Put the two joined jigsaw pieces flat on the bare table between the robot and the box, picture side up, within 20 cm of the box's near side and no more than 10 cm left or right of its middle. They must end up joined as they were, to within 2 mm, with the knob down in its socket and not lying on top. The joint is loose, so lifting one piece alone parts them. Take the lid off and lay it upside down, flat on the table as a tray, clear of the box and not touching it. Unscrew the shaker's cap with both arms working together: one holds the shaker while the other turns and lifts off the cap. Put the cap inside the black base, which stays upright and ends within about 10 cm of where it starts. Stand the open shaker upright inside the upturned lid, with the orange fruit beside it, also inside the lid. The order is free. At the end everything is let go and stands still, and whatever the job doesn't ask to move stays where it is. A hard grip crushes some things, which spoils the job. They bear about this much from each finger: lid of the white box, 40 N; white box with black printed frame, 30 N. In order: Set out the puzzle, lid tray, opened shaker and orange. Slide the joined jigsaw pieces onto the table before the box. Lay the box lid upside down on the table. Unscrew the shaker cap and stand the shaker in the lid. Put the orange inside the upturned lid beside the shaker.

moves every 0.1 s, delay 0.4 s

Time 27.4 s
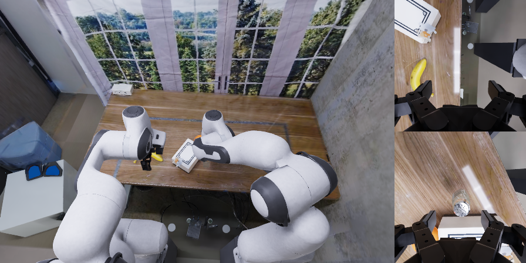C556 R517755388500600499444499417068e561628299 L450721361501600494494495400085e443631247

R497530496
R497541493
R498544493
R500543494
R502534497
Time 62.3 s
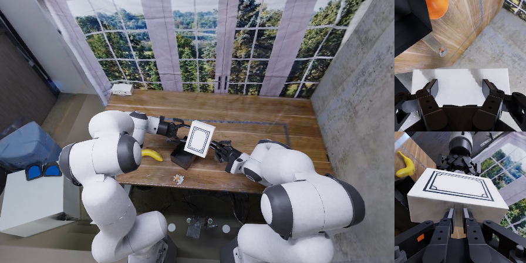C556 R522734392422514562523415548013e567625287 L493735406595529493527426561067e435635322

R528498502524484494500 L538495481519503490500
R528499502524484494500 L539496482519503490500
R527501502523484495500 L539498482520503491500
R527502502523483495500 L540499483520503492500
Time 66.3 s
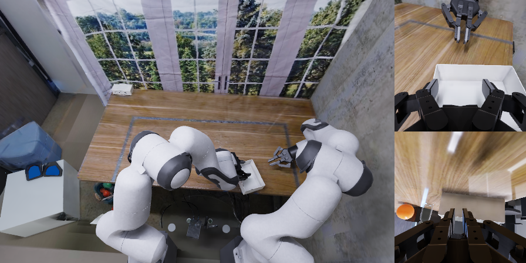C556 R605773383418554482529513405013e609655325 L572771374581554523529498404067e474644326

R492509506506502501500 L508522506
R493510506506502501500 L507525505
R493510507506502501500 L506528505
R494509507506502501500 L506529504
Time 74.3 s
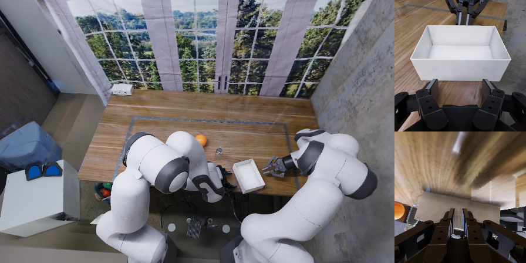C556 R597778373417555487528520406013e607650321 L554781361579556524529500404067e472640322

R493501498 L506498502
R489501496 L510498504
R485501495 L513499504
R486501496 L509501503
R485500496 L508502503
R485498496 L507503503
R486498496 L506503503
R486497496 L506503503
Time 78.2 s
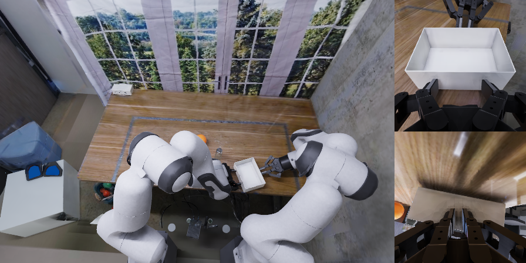C556 R592777373419557489528522407013e603646319 L560780365578557525530501404067e474642323

R506501509495499504500 L525493515498501497500
R506506507494499504500 L524497513498501498500
R505508506494498504500 L523499511498501498500
R503508504494498505500 L522498510498502498500
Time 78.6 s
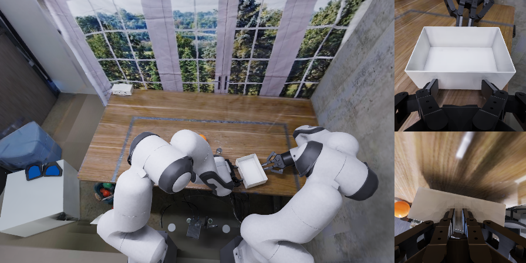C556 R595774377419559490528524407013e603646319 L563777369578557526530502405067e474642323

R502509502494498505500 L521499508498502498500
R501510500494498504500 L519499506498502497500
R500509499494498504500 L518498504498501497500
R500509498494498504500 L516498502498501497500
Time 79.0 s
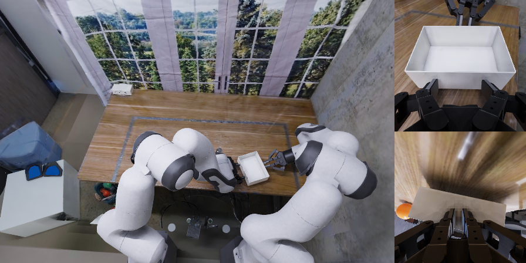C556 R598774382420559491528524407013e605648321 L566778373578557526530502405067e476645326

R499509497494498504500 L515499501499501497500
R500509497494498504500 L513500500499501497500
R500509497494498504500 L511501499499501497500
R499507496494497503500 L511501499498501497500
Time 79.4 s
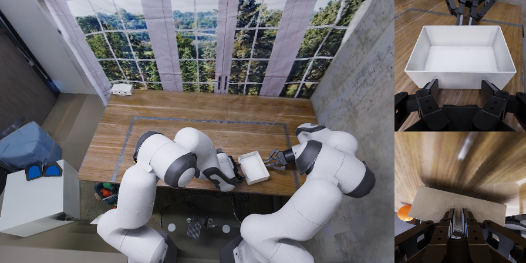C556 R599776383419558491527524407013e606651322 L568780375578557526530502405067e477647328

R499505496495497503500 L510500499498501498500
R498504496495497503500 L510500499498501498500e506503499
R498503496495497503500 L509499498
R498503496495498503500 L509499498498501498500
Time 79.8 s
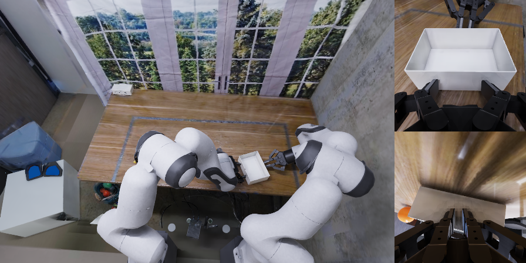C556 R600778384419558491527524407013e607652323 L568781375578557526530502405067e478647328

R498503496495498503500 L509498498498501497500
R498503496495498503500 L509498498498501497500
R498503496495498503500 L509498498498501497500
R498503496495498503500 L509498498498501497500
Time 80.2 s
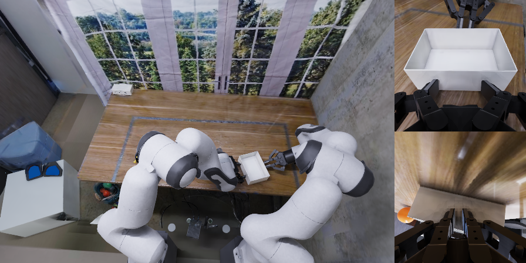C556 R600778384419558491527524407013e607653324 L569781376578557526530502405067e478648328

R498503496495498503500 L509498498498501497500
R499502496495498502500 L509498498498501497500
R499502496496498502500 L509498498498501497500
R499502496496498502500 L509498498498501497500
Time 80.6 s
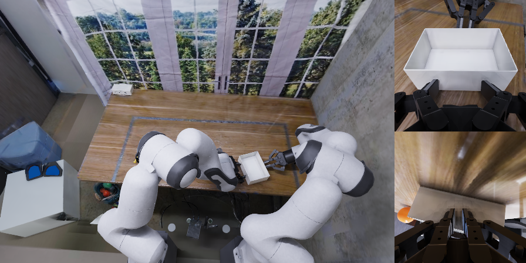C556 R600778384419557491527523407013e607653324 L569781376578557526530502405067e479648328

R499502496496498502500 L509498498498501497500
R499502496496498502500 L509497498499501498500
R499502496496498502500 L509497498
R499502496496498502500 L508497498
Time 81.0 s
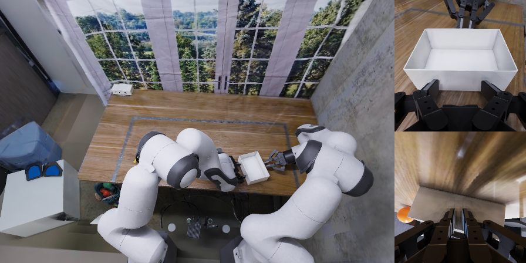C556 R600779384418557490527523407013e608653324 L569781376578557526530502405067e479648328

R506498499496498502500 L499496497
R513495503496498502500 L491495496499501498500
R518486504496498501500 L486489495499502498500
R522479505497499500500 L481482494
R523471506497499500500 L476466494498502499500
R522466505497499499500 L471450494497501499500
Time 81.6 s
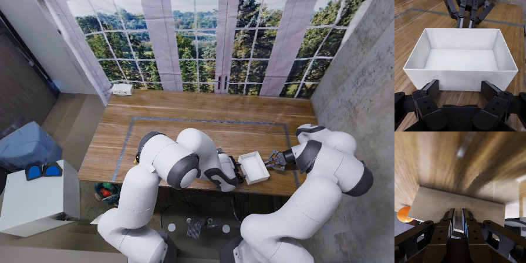C556 R600778384418556490527523407013e608654324 L569781376578557526530502405067e479648328

R514468506496499498510 L468441497495505501500
R506473507496498497510 L465439500493508503500
R501480506496498497508 L465446503492509505500
R488486510495497497511 L463455507491509508500
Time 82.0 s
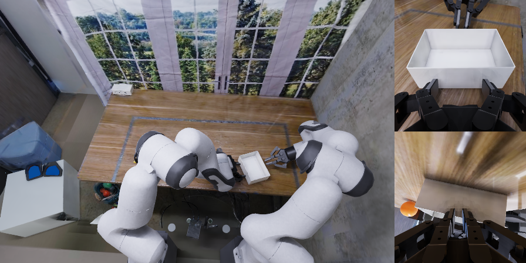C556 R602773386416554488528523407013e608654324 L567779376579556524528501404067e477646327

R477490513493496497511 L463463508490510510500
R474493515493495497508 L466470506491510511500
R471493517493495497512 L468475506492509512500
R471492519493495497512 L470480506494508513500
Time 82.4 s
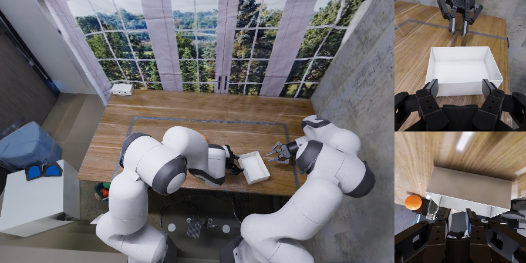C556 R601765388416553486529521407024e607652323 L562764379581557513519495402067e469638320

R471492520493496497512 L471482508495508514500
R483495516495497497505 L478485506497505510500
R482496517495497497513 L479487507498504511496
R480496519494498498513 L479489507499505513500
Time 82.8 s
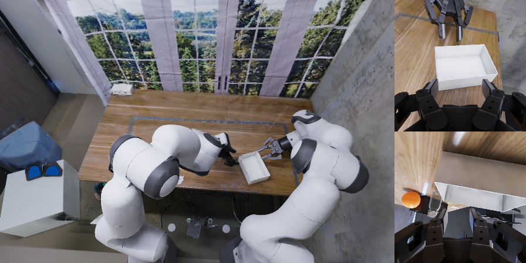C556 R589763392417552479533516407038e603651325 L556756384575566499508488401067e464634316

R474496522493497498513 L477489509500506515500
R482498519495498499506 L481489507500503512500
R479499521495498499511 L482490507501503513500
R477498522494498499511 L482493506502503515500
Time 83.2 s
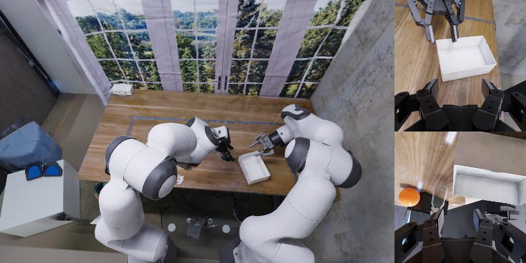C556 R578761397419552473538512408049e599652328 L551753387567574492502487401064e463633315

R476497524494498499511 L481493506502504516500
R472498526494498499514 L480495509503504519500
R472500525494498499508 L480496510504504520500
R480502522495499499507 L483497508504502517500
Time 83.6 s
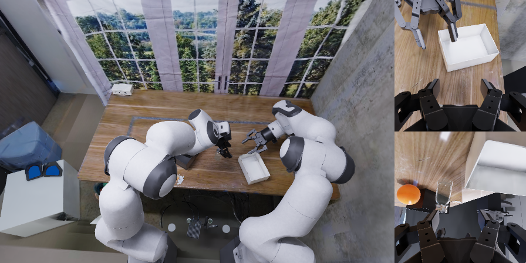C556 R570759400420551468541508409059e596653330 L548752390558581489499488401063e463633315

R485507516496500500500 L484500508504502516500
R491511512497500500500 L484502508504502516500
R494513510497501500500 L484503509504502516500
R498511510 L488502508503501512500
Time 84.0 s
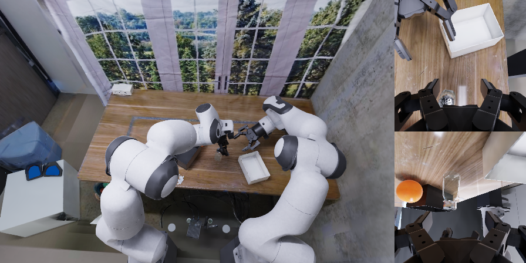C556 R557758405422550462545503411079e593655334 L543751393540591490494492401063e464634315

R500510510 L488502508503501512500
R501509511 L487503508503501513500
R502509511500503499500 L486503509503501514500
R502510511500503499500 L488502509504500513500
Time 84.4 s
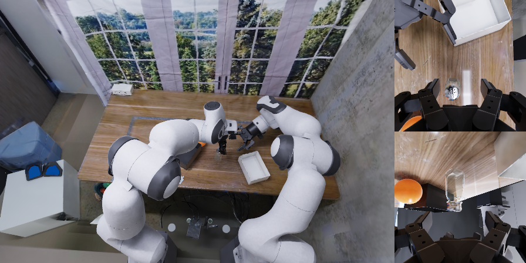C556 R552760405423549459547501412079e591658337 L541752395527596493491495401063e465634315

R503508511500503498500 L488502509504500513500
R504507512500503498500 L488502509504501513500
R505506512501503498500 L489501508503500511500
R505505512501503498500 L491499506502499507500
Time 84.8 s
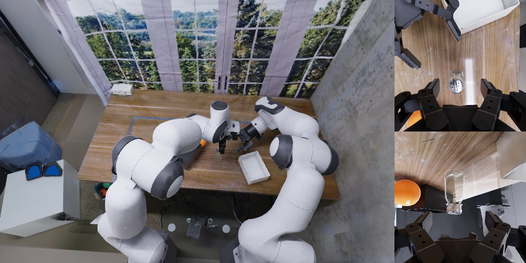C556 R550762405423547458548500412079e591659338 L538753397514599496488497401063e468635316

R506504512501503498500 L492498505502498504500
R506504512501503498500 L492497504501498503500
R506504511501503498500 L492496503501498503500
R506504511500503498500 L493496502501498503500
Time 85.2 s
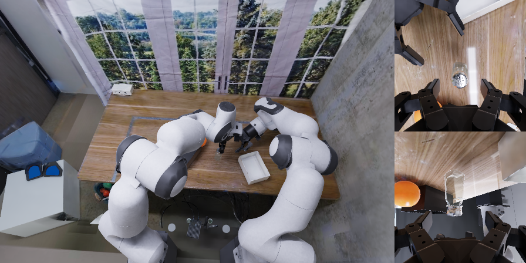C556 R550763404423547458548500412079e591660338 L537755399504600499486499401063e470636317

R506504511500503498500 L493496502501498502500
R506504511500503499500 L493497502
R506504511500503499500 L493497502
R506504511500503499500 L493497502
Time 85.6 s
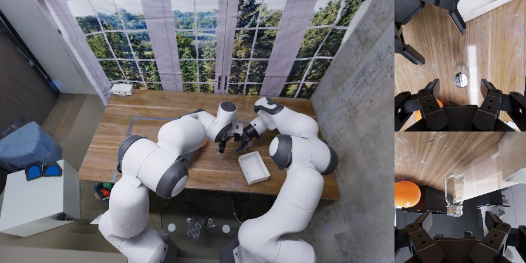C556 R550763405423548458548500412079e591660338 L537755400502600499486499401063e470637317

R506504511501503498500 L493497501
R506504511501503498500 L493497501
R505503510500503499500 L494497501
R505502509 L494497501
R505502509 L494497500
R505503509 L494497500
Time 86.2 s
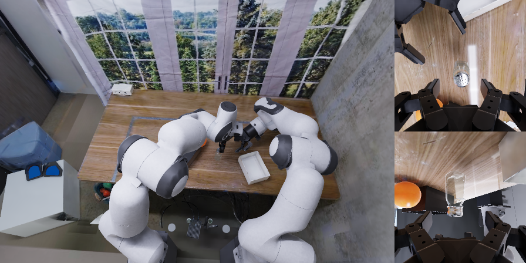C556 R550763405423548458547500412079e591660338 L537755400502600499486499401063e470637317

R506503509 L494497500
R505502508 L494497500
R505502506 L494497500
R505502505 L495497500
R505502505 L496496499
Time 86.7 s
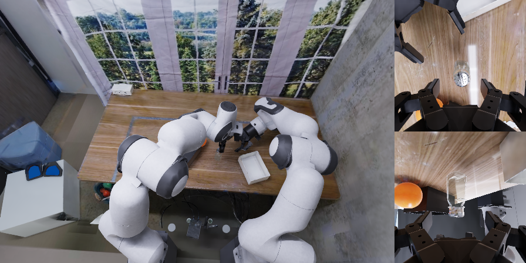C556 R550763406423548459547500412079e591660338 L536755400502600499487499401063e470637317

R505502505 L497496499
R505501505 L498496499
R505501505 L498496499
R505501505 L498496499
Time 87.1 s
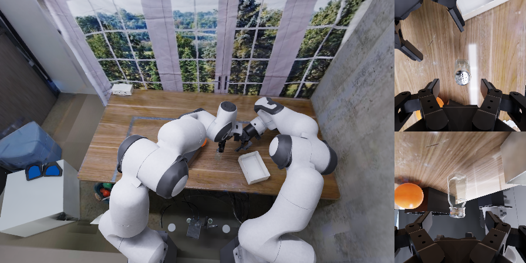C556 R550764406422548459547500411079e591660338 L536755400501600500487500401063e470637317

R505501505 L498496499
R505501505 L498496499
R504502504 L498496499
R503502503 L498497499
R502501502 L498498499
L498500499
L498501499
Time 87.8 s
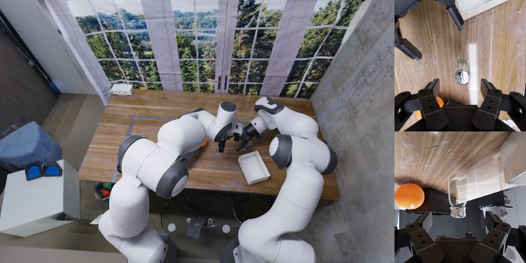C556 R550764407422548460546499411079e591660339 L536755400501600500488500401063e470637317

L499501499
L499501499
L499501498
L499501498
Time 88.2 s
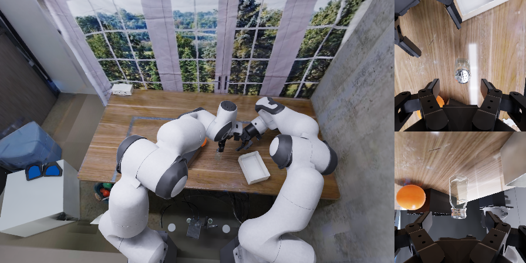C556 R551764407422548460545499411079e592661339 L535754400501600500488500401063e470636317

L499501498
L499501498
L499501498
R493505496 L500509497
R486510492 L500516495
R475517486 L501523496
R467521481 L503527498
R469519482 L505524501
R472516482502498500494 L506522503502500499496
R477513484502498500494 L507519504
R481510485503499500495 L507516505
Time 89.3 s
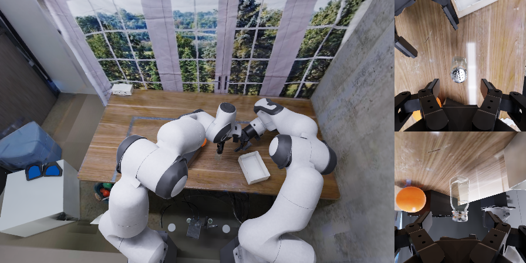C556 R548767407422548461544499410079e591661339 L534757399500600499488499401063e470637317

R486507487503499500500 L507513504
R488506488503498500500 L507512504501500499496
R489504488503498500500 L507512504
R489504489503498501500 L507512505
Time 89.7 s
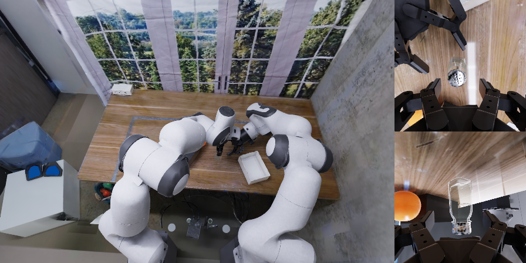C556 R540772403422548460544497410073e589661340 L533762398499600499488499401059e471638319

R489503490504498501500 L508512505
R489504490504498501493 L508511505
R489504489504498500493 L508509506
R489504489503498500495 L508508506
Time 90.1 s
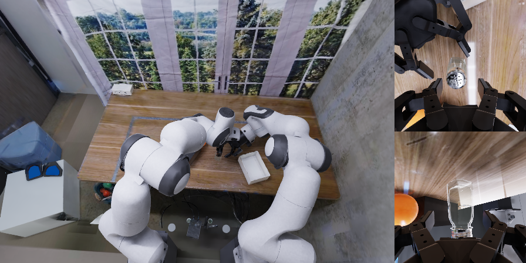C556 R537774401422548460544496410073e588661340 L533763398499600498488498401055e472638319

R492502490503498500500 L508507506
R494501491503498500500 L508507506
R496499493503498501500 L508507506
R497499493504498501500 L507506505
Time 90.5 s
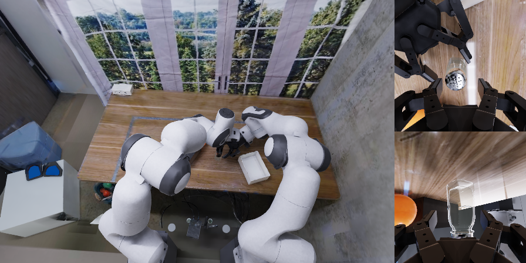C556 R535775400422548460543497410065e587661340 L533765398499600498488498401055e472639320

R497499493504498501500 L505505504
R497499493503498501500 L503502504
R497499493503498500500 L502500503
R497499493503498500500 L501498502
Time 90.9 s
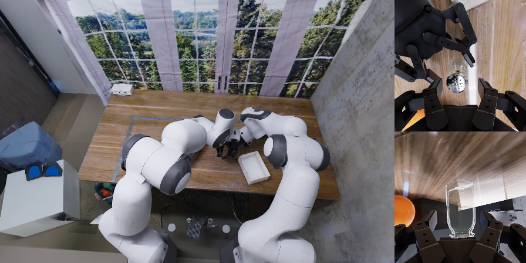C556 R534776400422548460544496410065e587661340 L534765398500600499487499401055e472639320

R497499493503498500500 L500498502
R497499493503498500500 L500498501
R497499493503498500500
R497498493503498500500
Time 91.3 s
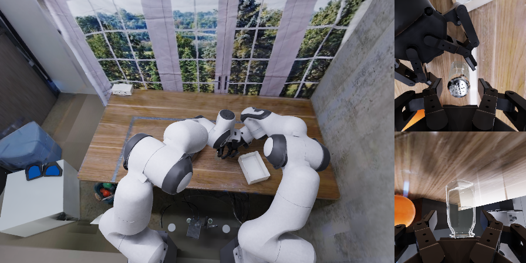C556 R534776400422548460544497410065e587661340 L535767399500600500487500401055e473640321

R498497495
R499496497
R500496498
R501497498
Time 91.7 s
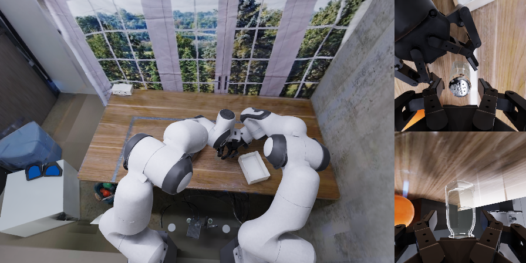C556 R533777399422548460544498410065e587661340 L535767399500600500488500401055e473640321

R501497498
R501498499
R501497499
R501498499
